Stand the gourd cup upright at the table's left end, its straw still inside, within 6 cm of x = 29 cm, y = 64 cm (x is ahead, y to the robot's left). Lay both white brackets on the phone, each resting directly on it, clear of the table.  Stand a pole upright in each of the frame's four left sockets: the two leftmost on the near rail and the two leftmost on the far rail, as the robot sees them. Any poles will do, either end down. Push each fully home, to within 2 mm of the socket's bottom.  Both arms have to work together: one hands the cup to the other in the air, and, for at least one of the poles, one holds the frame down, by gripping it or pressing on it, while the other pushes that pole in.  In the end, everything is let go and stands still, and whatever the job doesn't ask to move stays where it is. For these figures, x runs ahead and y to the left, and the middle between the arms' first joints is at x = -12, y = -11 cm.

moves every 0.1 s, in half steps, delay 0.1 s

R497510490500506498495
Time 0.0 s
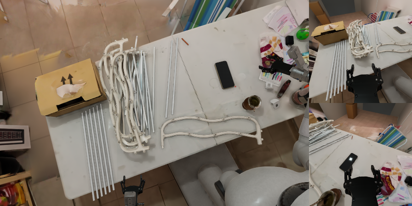C580 R644756346441558557568497573071e676745233 L473754206495556583600501506071e545731114

R496520481502510498495
R496534463498512498481e500512444
R499538454494514497483e503510436
R501556424486514496471
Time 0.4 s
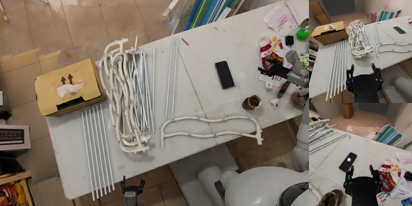C580 R644759342447558562574496567056e674747225 L473754206495556583600501506071e545731114

R501564403484516500479
R514564379473504503485
R524560362463492508494e556468416
R536544375461484508500e587450443
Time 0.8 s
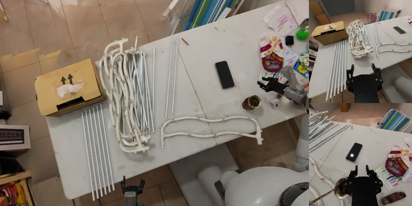C580 R644770321448566555577508564030e675747209 L473754206495556583600501506071e545731114

R543534386461478504500
R537520424474484501500
R525514455484490500500
R510506479492494501500e535472494
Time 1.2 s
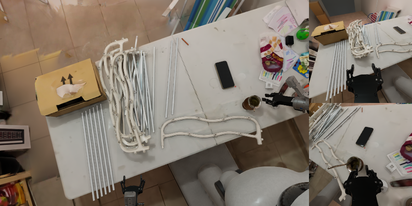C580 R650776302440573532568526569028e689739202 L473754206495556583600501506071e545731114

R505502494e527480497
R505506494
R500504498
hold
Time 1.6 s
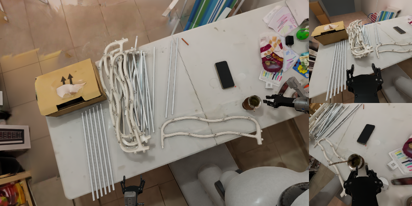C580 R651776300439573529567528569028e692736202 L473754206495556583600501506071e545731114

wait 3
R494506501
R487514505
R475524509
R469534511e505498507
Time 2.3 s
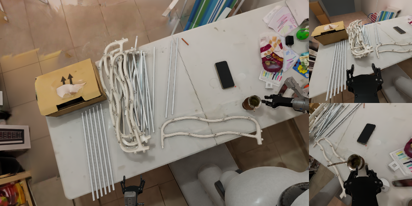C580 R649778301439574529567528569028e692736202 L473754206495556583600501506071e545731114

R471530511e509494507
R481530506
R481520508
R483516508
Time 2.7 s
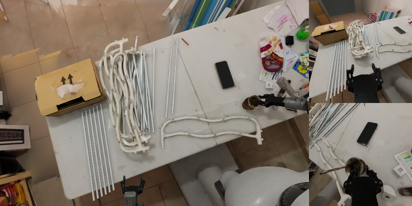C580 R644784303439574529567528569028e692736204 L473754206495556583600501506071e545731114

R491508505502500500472
R498502502502502500472e506496501
R500500502500502500484e508494499
R500502496498498500492
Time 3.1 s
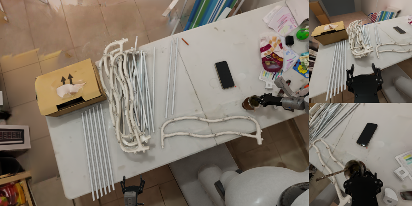C580 R643786304439573530567527569008e692737204 L473754206495556583600501506071e545731114

R500500498500498500492
R500500498500500500492
hold
hold
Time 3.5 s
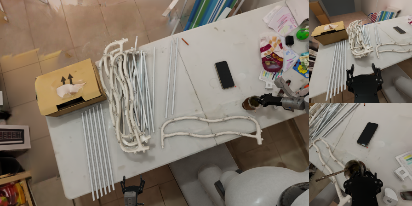C580 R643786304439573530567527569008e692736205 L473754206495556583600501506071e545730114

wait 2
R500488500
R500476500
R500444502 Le493474477
R500424504 Le489468473
R472438503502484500492 L513508506498504500500
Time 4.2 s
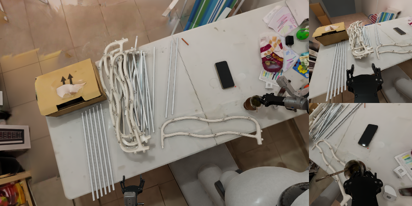C580 R643779303439574529567528569008e694735206 L473754206494556583600501506071e544729112

R444462498502468500492e542468557 L520504520
R410482494502460500492e536470576 L545508545504510498500
R392496492502458496492 L565514564506516499500e491488491
R379494488504460498492 L587520582510524497500e483492494
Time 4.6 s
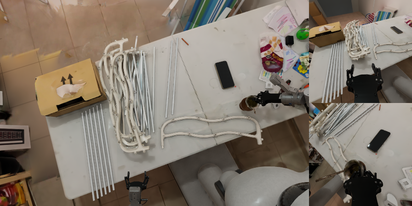C580 R629773301434574515551529581008e699731217 L480756212499555583600501500071e544728112

R379490488504462500492 L605526590509530495500
R377488486504464500492 L608526595511532493500
R379484486504466500492 L610526593513532493500
R377478484504468502492e455498596 L611532589511530493500
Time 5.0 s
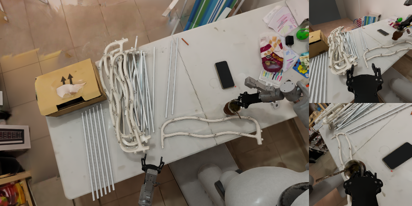C580 R604774296433574497527529592008e695732234 L501761231519549585598500478071e539731115

R377474484504468502492e445496596 L613534587511530493500
R379468486504468500492 L611538585511530493500
R375462486504470502492 L609542583509528493500
R386456489504472504492 L608544581509524495500
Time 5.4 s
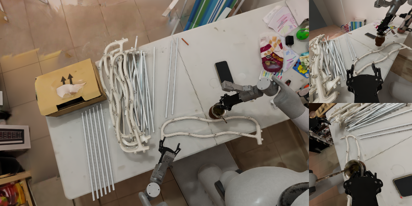C580 R580771290436574481506529595008e683732252 L524769249540543581590499456071e534738125

R398458491504476504492 L610544581509524495500
R430468498504484502492e451472557 L599540569507520493500
R454476497502490502492e475470543 L582534560505516494500
R485488508504496500492 L554526538502510496500
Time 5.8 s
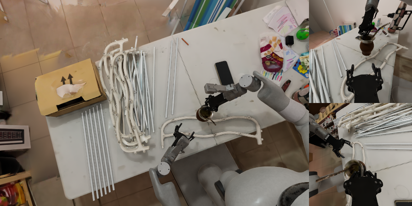C580 R562765287438573472491529595008e670730263 L545778264554539574581501441071e531745139

R495492508 L534514522502504496500
R500496504 L515510506
R500496504 L504506498
R500496504 L498504496
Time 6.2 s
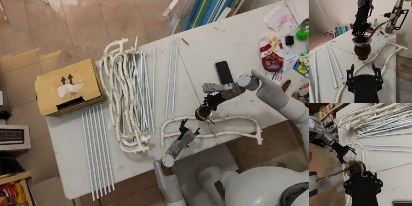C580 R561765288438573472490528595008e669728266 L551780269558538572577501437071e532748145

R500496504 L498504496
L498504496
L498504496
L501504494
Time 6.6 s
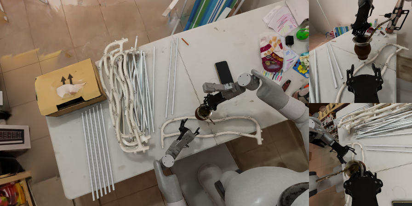C580 R561764288438573472490528596008e669728266 L551780269558537573578501438071e532748145

L500502498
hold
hold
hold
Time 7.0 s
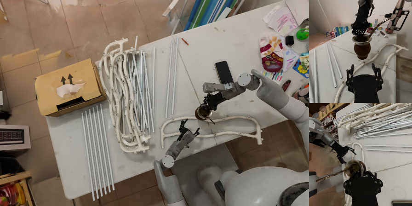C580 R561764288438573472490528596008e669728266 L551781269558537573578500438071e532748145

L507502507
L516502516
L529502531
L538502542
L536502540
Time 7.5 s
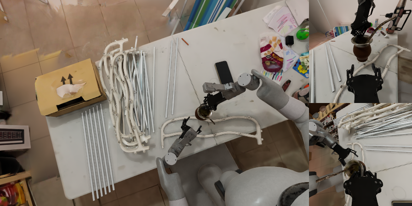C580 R561764288438573472490528596008e669728266 L555782273557537573579500438071e533749147

L528500535
L523502531
L523500531
L519500526
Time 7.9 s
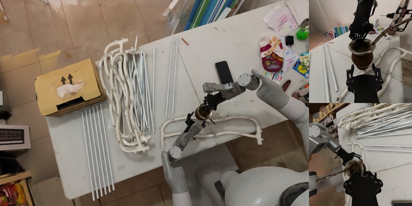C580 R561764288438573472490528596008e669728266 L561783279557537573579500438071e535751153

L516500522
L509500513500500500470
L503498506500500500470
L500500502500500500480
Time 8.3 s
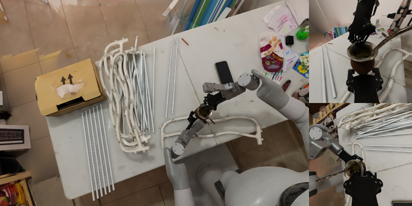C580 R561764288438573472490528596008e669728266 L563783283558537573578500438060e536751156

L500500502502500500482
L500500502500500500482
L500498502500500500482
hold
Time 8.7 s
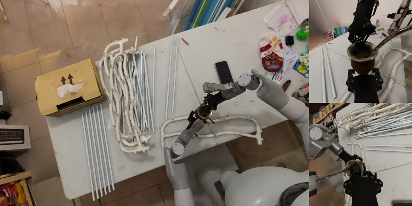C580 R561764288438573472490528596008e669728266 L563783283558537573578500438059e536751157

hold
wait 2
R500500498500500500521
R500500498500500500521
R500502500500500498516
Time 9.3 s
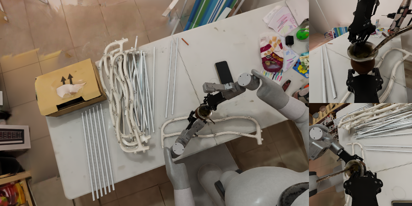C580 R561764288438573472490528596018e669728266 L563783283558537573578500438059e536751157

hold
hold
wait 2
R508492503
R515480508
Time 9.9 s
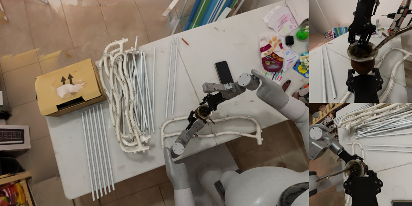C580 R561764288438574472490528596027e670727266 L563783283558537573578500438059e536751157

R532462516
R544448523
R563460533505508509509e573462492 L489496495500498500490
R578478537506516517509e597472463 L477490487500494500490
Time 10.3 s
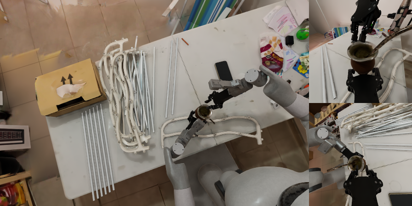C580 R567756291437572472490528596029e676724266 L563782283557537573579500438059e536751156

R611526535506530505513 L449482470498486500490
R624558524504538496509 L426472458496482500490
R628570510503538492511 L403464447496476500490
R628570504503538490507 L394458440498474500490
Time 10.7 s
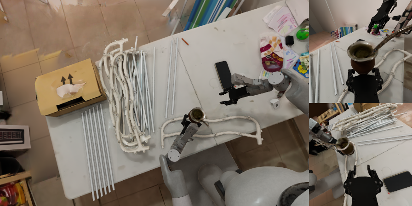C580 R588759299429570492510521597044e695720253 L551777277549537579585499447059e536750148

R629568498505536489508 L388460437496472502490
R632568491506536487505 L388460437496472502490
R635566485505538489508 L388462437496470502490
R635564481507538491506 L386466437496470502490
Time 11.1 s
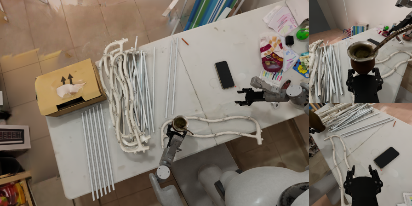C580 R613770302434574517538512592054e709715231 L528767265532538587594498466059e537745136

R637562479509540489508 L384468439496468500490
R637554479511542489505e490502354 L382472438496468500490
R637546477513542491500e478500359 L382478438496468500490
R637542477513542493500 L380482438496466502490
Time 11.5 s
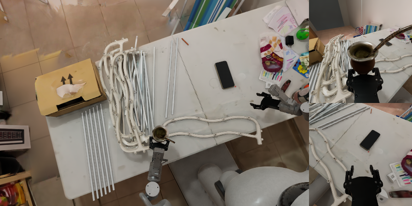C580 R641780301448575542563500578062e710714203 L503760253512539591599497488059e540742129

R640540475515542494500 L380490440496464502490
R640540475515542492500 L380496440498466500490
R622534475513536493500 L378508440498464498490
R603526479513530495500 L376514442496462500490
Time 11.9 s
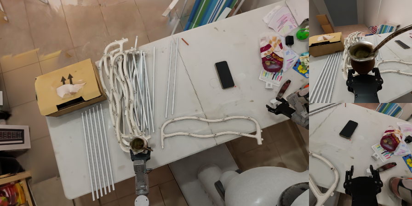C580 R668787297467570563582488556062e703712182 L478758241488541590599497514059e542741127

R572518486508522497500e464510460 L379520444496464500490
R546512489504514498500e473512475 L379524446498464500490
R520500500504506500500 L379534446498464498490
R508498501 L383538449496464498490
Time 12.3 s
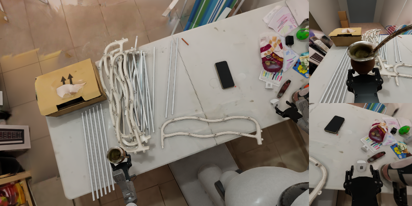C580 R681791294478567570588483544062e697713174 L452762229465543583592497540059e541744131

R502496502 L383544449496464500490
L385544453498464500490
L385550451498464500490e472518553
L387550453498466500490
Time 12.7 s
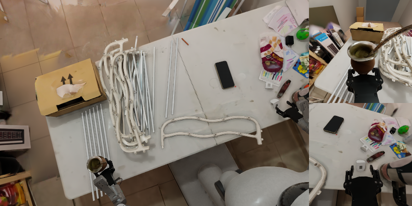C580 R682791295478567571588483544062e697713174 L428772218444545570577498563059e537747139

L388554455498464500490
L389556453498464500490
L390556455498464500490
L389554451498464500490
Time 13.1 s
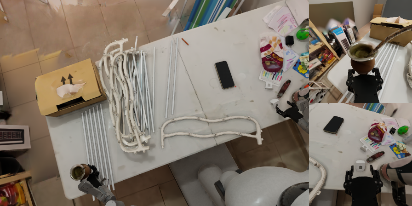C580 R682790295478567571588483544062e697713174 L405785208428546552558499582059e528748151

L398552458498468500490
L404552457498468500490
L444552478500482500490
L480552496
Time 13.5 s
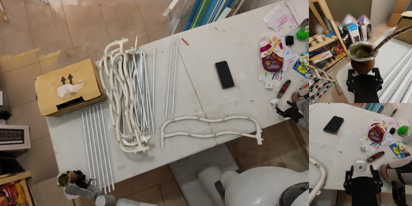C580 R682790295478567571588483544062e697713174 L385796199418546533537500593059e515745162

L498544500
L498524500
L496506502
hold
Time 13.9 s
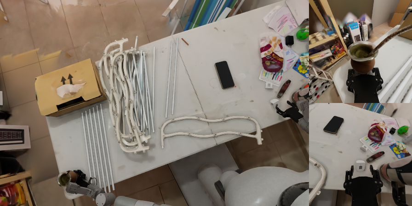C580 R682790295478567571588483544062e697713174 L384803198417546532536499593059e511743164

hold
hold
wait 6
R497510508500498500500 L502502498498500498514
R494518513500496498500 L502502498498500498513
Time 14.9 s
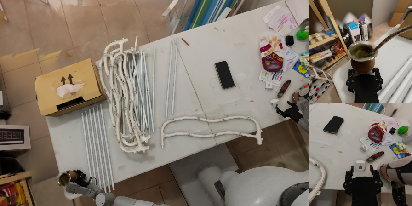C580 R682791295478567571588483544062e697714174 L384803198418547533537500593060e511742165

R488530521500492500500 L500500500500500500510
R487538527500492500500
R489536527 L513494495
R487528525 L525490491
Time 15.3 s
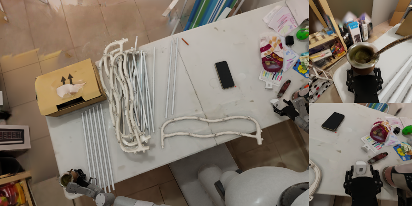C580 R681797298476567570586482547062e699717179 L384803198418547533537500593070e512743164

R490524521 L551488476
R492520519 L570480468
R495510511500498500462 L574480464496502498500
R495502506500498500463 L570480468494506495500
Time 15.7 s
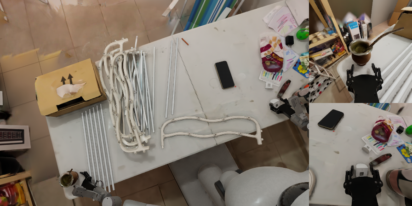C580 R679802302475567570586482547056e698721183 L395800195418548533537500593070e523748157

R498500502500500500475 L550484482482524484488
R498502502500500500483 L533492492471540473488
R498502502500500500483 L514480498465544474480
R498502500500500500483 L518488502462542476486
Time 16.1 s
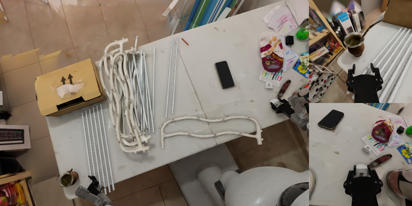C580 R679802302475567570586482548043e699721184 L406798192435564540556506583058e524745146

L525492509463542474481
L529498509461540471487
L539498508461540473482
L549498510463542474487
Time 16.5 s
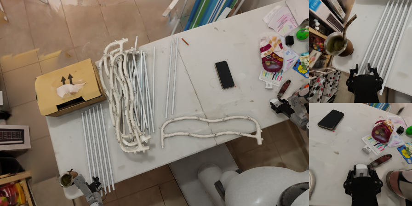C580 R679802302475567570586482548043e699721184 L412797195463586536580511559035e508733137

L563496509461540473486
L572492506459538473492
L580486509462534478495
L578482507464530482500
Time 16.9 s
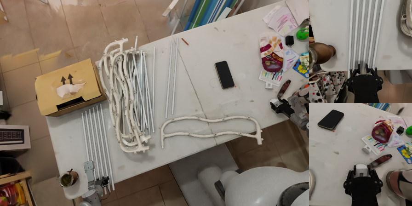C580 R679802302475567570586482548043e699721184 L428797196490598516595504531020e495719137

L559486509473520487500
L532486506485510494500
L514492504494506497500
L504496502e494486501
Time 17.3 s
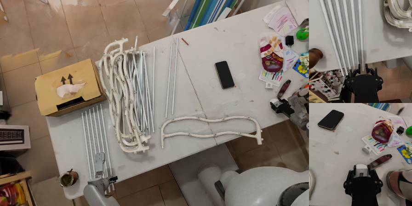C580 R679802302475567570586482548043e699721184 L438795197500600501598500519019e489712140

Le494490499
L496498500
hold
hold
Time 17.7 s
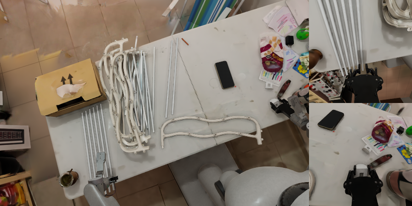C580 R679802302475567570586482548043e699721184 L439795197500600500598500518019e488710140

hold
hold
R500488500
R500474500
R491452509
